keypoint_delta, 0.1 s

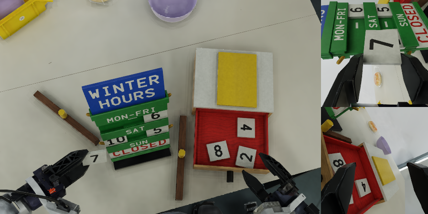R 195 798 133, -63 10 77, 39 -82 42, 61. L -150 753 140, 75 24 62, -8 96 -28, 41. Camera 939, 0 95 31, 100 0 0

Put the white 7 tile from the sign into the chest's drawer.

R500500500499504499504497503 L529495497507470501503549479
